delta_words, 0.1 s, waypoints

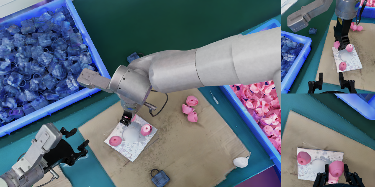R -26 957 262, -4 100 2, 47 0 88, 33. L -161 882 177, 56 57 60, 73 0 -69, 37. Camera 1011, 0 95 32, 100 0 0

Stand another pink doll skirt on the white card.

R right 2 down 22 near 2 tipright 1 close 11 L right 1 near 1 tipaway 0 open 1
